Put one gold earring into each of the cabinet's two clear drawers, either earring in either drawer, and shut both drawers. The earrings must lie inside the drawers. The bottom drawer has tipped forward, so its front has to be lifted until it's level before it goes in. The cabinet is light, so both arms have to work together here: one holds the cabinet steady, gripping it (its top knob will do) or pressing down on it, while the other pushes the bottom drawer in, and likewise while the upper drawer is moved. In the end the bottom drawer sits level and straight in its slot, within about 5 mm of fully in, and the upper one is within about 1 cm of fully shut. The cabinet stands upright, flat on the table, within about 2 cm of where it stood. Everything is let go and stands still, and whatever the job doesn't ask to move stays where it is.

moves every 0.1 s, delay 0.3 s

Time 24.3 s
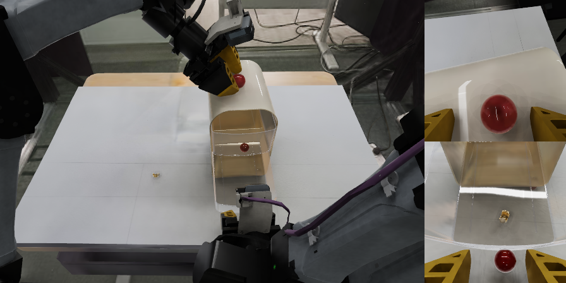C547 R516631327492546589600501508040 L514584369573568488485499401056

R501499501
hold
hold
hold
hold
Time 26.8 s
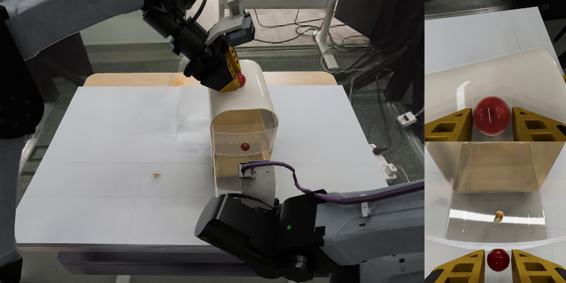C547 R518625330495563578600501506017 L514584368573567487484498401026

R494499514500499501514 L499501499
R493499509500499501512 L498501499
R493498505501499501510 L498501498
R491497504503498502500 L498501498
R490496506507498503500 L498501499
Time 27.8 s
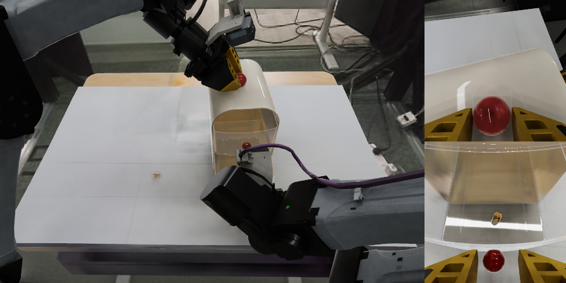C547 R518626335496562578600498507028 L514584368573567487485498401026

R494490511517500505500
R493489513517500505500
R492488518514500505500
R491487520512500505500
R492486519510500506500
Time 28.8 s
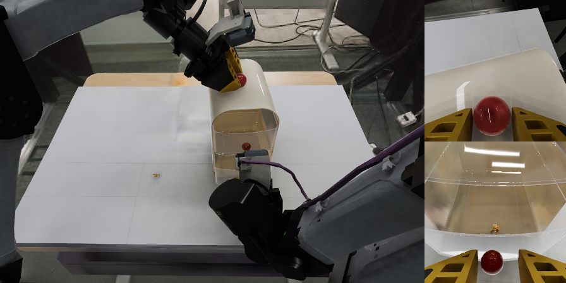C547 R519625344498540592600496504028 L514584368573567487484499401026

R490497511501497504500
R491497509501497503500
R491496507501497503500
R491495506501497503500
R491496505501498503500
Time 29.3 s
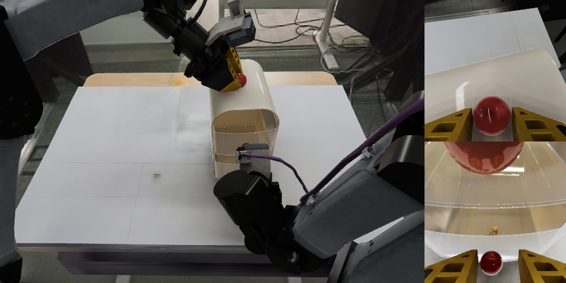C547 R518625347497539592600496505028 L515584368573567487483499401026

R491496504501498504500
R491496504501498504500
R491495504501498504500
R491495504501498504500
R492496503501498503500
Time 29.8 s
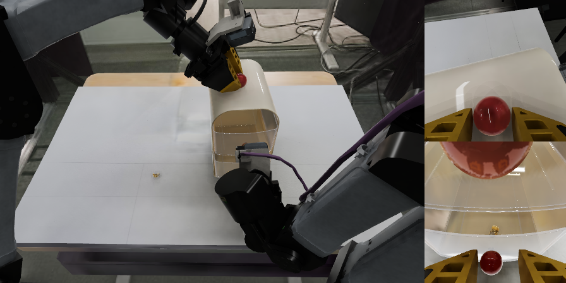C547 R518625347496539592600496506028 L515584368573567487483499401026

R494497502
R495497501
R496497501
R497497501
R498497501
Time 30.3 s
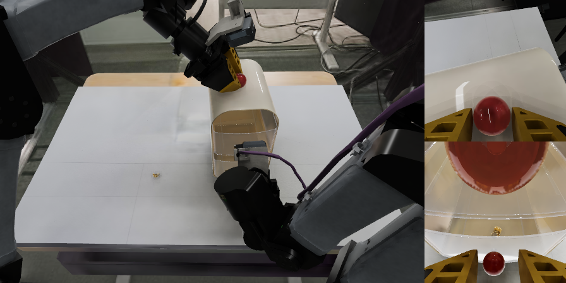C547 R517625348495539592600497507028 L514584368573567487483499401026

R498497501
R498497501
R498497501
R498497501
R498497501
R499498501
R499498500
R499498500
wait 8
R500499497500501501510
R501499493500501501510
R502499486500500500506
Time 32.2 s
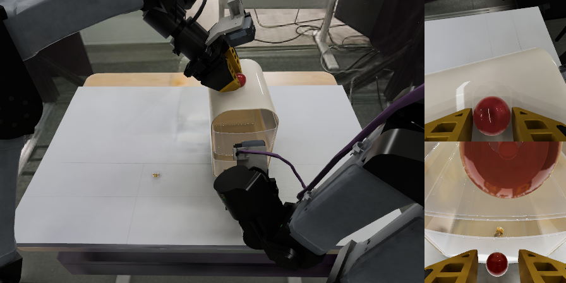C547 R516624348494539592600498507028 L514584368573567487484499401026

R507504480
R514508473497502496500
R521513469495503493500
R525509472494502492500
R529507478493502490500
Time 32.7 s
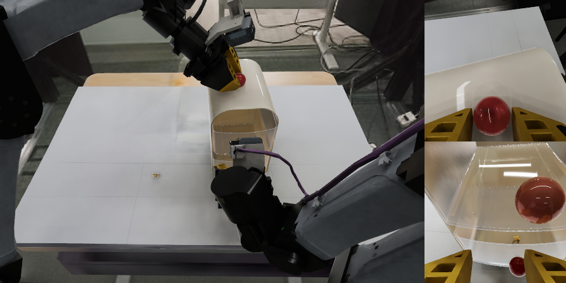C547 R511617345485533593599508513038 L514584368573567488484499401026

R530504484493502488500
R526503487493500487500
R521502490493500486500
R517502493492499486500
R514505498492499485500
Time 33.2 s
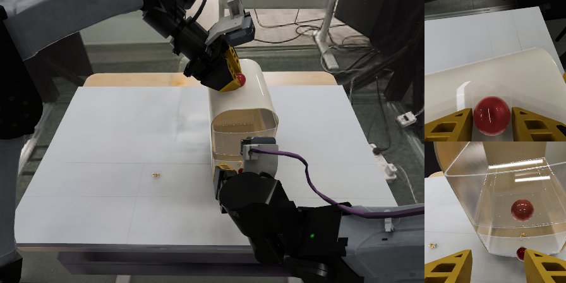C547 R512606338479530593597519515038 L514584368573567488484499401026

R512505501492499485500
R512514500492499485500
R509520498493498485500
R508526495493498486500
R508526496494498487500
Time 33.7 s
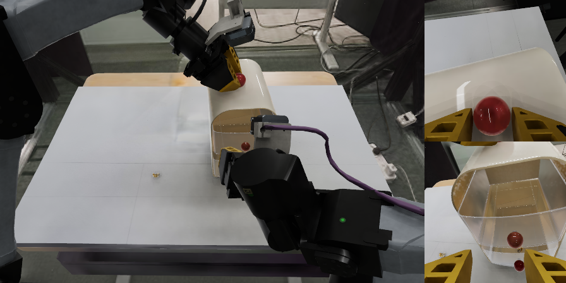C547 R514596339480530593597520515038 L514584368573567488484499401026

R508524496494499488500
R508524496494499488500
R508522496495500489500
R507518497496500492500
R506513498497500494500
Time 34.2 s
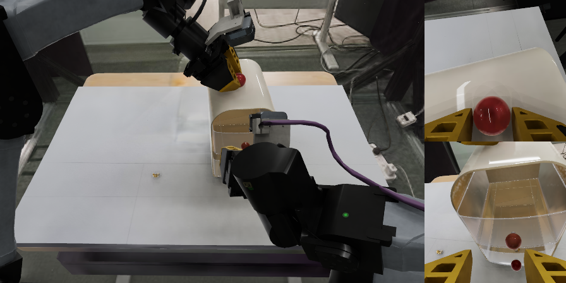C547 R514598338479533592597515516038 L514584368573567488484499401026

R504510499498500496500
R503508499
R501505499
R500502500
hold
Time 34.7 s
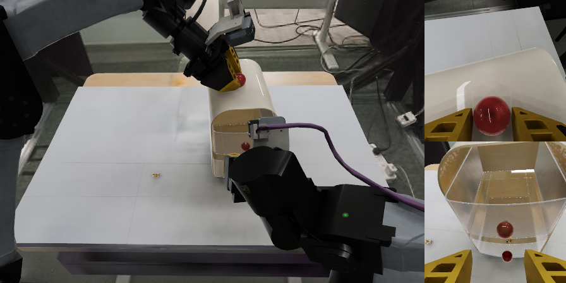C547 R516602338481538591598509516038 L514584368573567488484499401026

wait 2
R499499505500502499500
R500500509499504497500
R499498514498506496500
R497492516499506498500
R494484516500505501500
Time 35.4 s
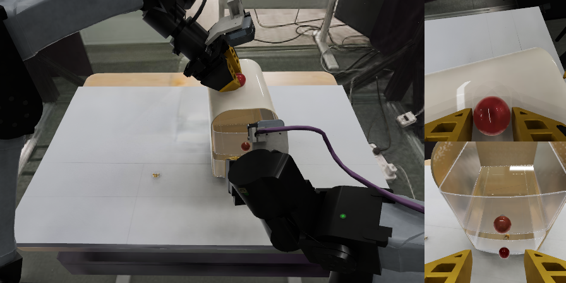C547 R517605338485541590599505515038 L514584368573567488484499401026

R493481512502503504500
R493482511502503504500
R493484511502503502500
R493485513501504501500
R494485514501504501500
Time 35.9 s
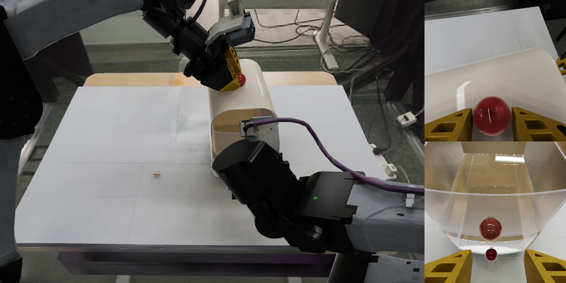C547 R518607342494546589600498508038 L514584368573567488484499401026

R496485511501503502500
R496484508502502503500
R495486505502501503500
R495488504502501503500
R495488504502501502500
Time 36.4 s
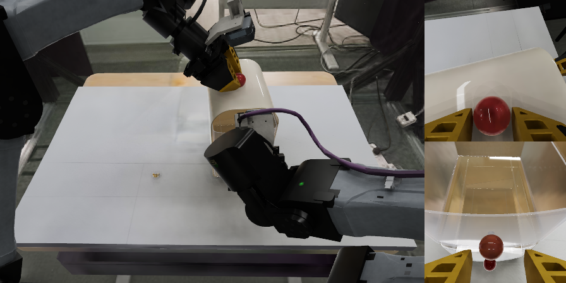C547 R518607345498547588600496504038 L514584368573567488484499401026

R495488504502501503500
R496489503502501502500
R499494502
R501498500
hold
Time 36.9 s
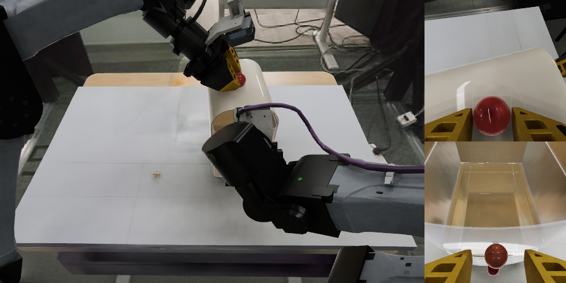C547 R516604346497546589600497504038 L514584368573567488484499401026

hold
hold
hold
R501499501501501501489
R501499501501500501489
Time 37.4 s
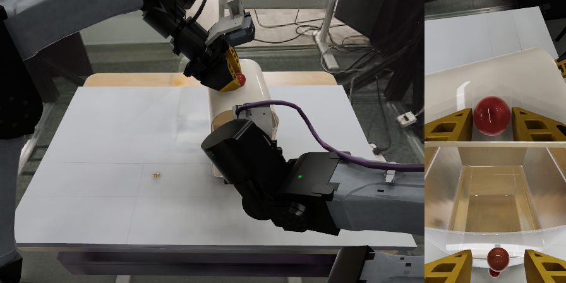C547 R516604346498547588600497504038 L514584368573567488484499401026

R500499501501500501480
R500499500501500501486
R500499500501500501479
R500499500501500500483
R500499498501500500484
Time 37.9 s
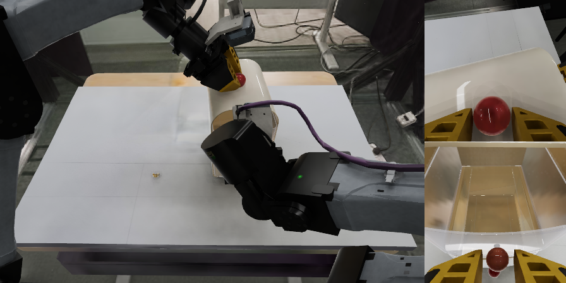C547 R516604346498546589600497504017 L514584368573567488484499401026

R501499496501500500484
R502499491
R502499486
R503499480
R503499477
R503499475
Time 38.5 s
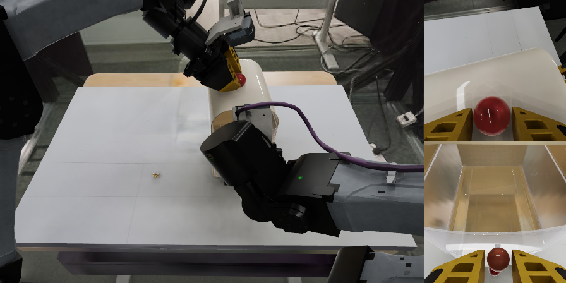C547 R517604344498546589600497504017 L514584368573567487484499401026

R504499475
R503498476
R503498476
R503498477
R503498477
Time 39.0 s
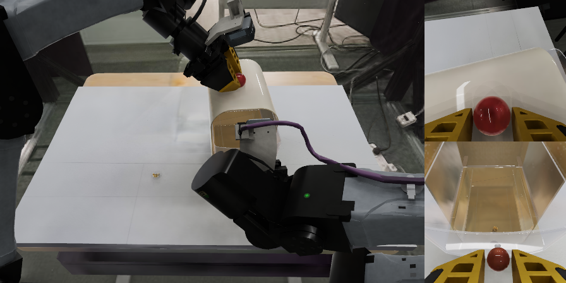C547 R517604335498545589600497504017 L514584368573567487484499401026

R503498479
R503498481
R502497486
R502497488
R502497490
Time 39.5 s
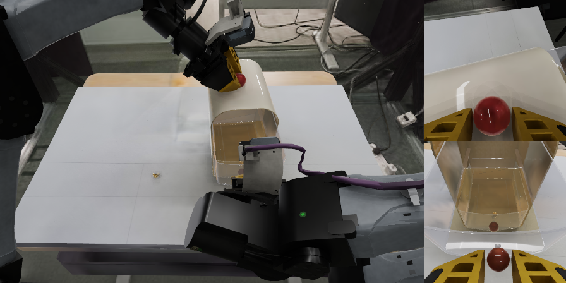C547 R518604327498545589600497504017 L514584368573567487484499401026

R502497490
R501497492
R501497491
R501497491
R501497493
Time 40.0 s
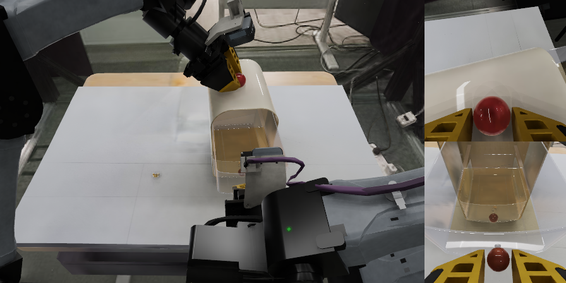C547 R518604323498545589600497504017 L514584368573567487484499401026

R500497495
R500497497
R500497498
R500497499
R500496499
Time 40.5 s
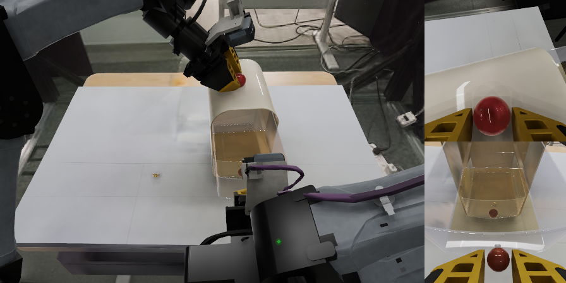C547 R518604321498545589600497504017 L514584368573567487484499401026

R500497499
R500497499
R500498500
R500498501
R500498501
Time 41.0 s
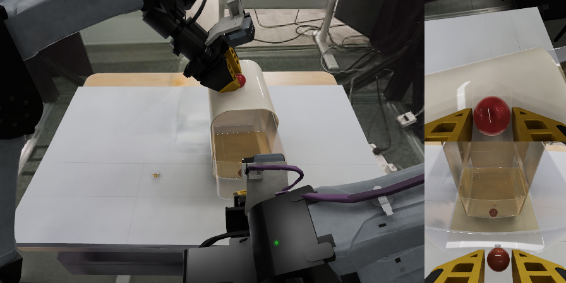C547 R518604320498546589600497504017 L514584368573567487484498401026

R500498501
R500498501
R500498501
R499498500
R499498500
R499498500
R500498501500500501520
R500498500500500501520 L500500501
R500499499501500501520 L499498501500499501518
R504505497500499497500 L499496501500499501518
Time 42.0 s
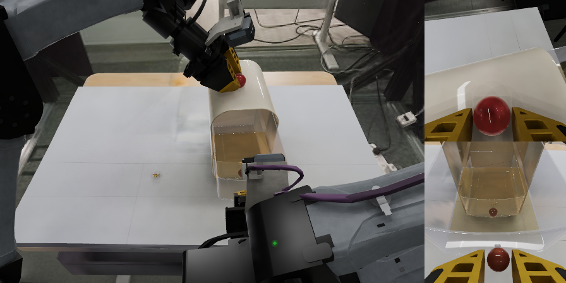C547 R518604320498546589600497504019 L514584368573567487484498401026

R507507493499499494500 L499490501500499500525
R508507489499499493500 L499484502501499500513
R509506487499500491500 L496476503502500500507
R512506487499501490500 L494470504
R515506489499501490500 L480470503503500500500
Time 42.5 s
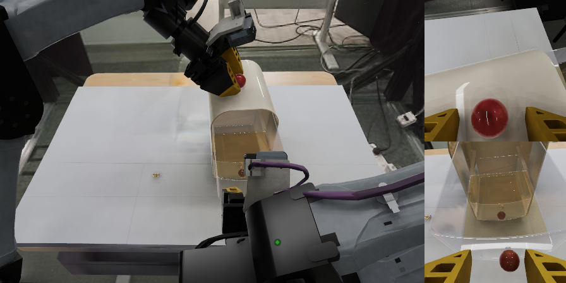C547 R515601319494544589600506504038 L514584367572568486484496401055

R517507491499502490500 L467472502503501500500
R518508495498502489500 L456477500504501503494
R517509497498502488500 L447476501506501504494
R517509499497502488500 L447474499508501503500
R516509499497501487500 L448476491509502505500
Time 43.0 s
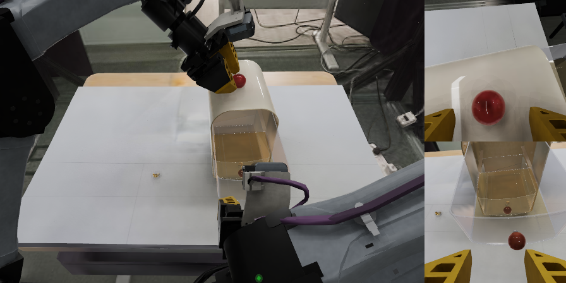C547 R514600314492543590600509505038 L509583368568572484486491401053

R515510499497501487500 L449479485509502507500
R515510499497501487500 L451482484510503508500
R513509499498501488500 L452488484510502509494
R511508499499500490500 L451492485510502511494
R508506500499500493500 L452495485509501512500
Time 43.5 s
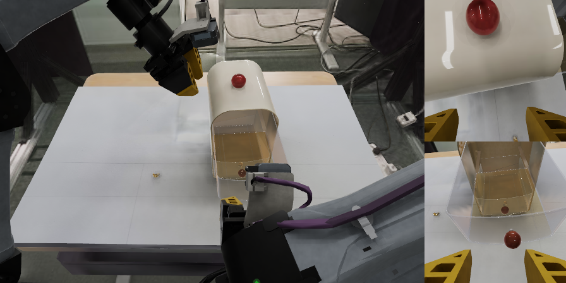C547 R516600314494544590600507503038 L492586367557581486489490401050

R506504500500499496500 L456499487510501513500
R504503501 L459504487510501514500
R502501501 L465504490510501512500
L476509496512501511500
L485514500513501511500
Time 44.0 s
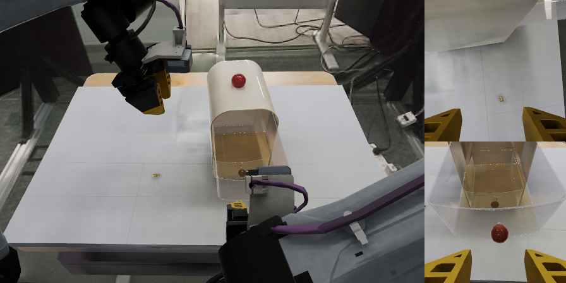C547 R518602314498545589600499503038 L476595359538591486492488401044

L490517502513501510500
L497519502513501510500
L499519503513500510500
L501520505513499510500
L501522507512498509495
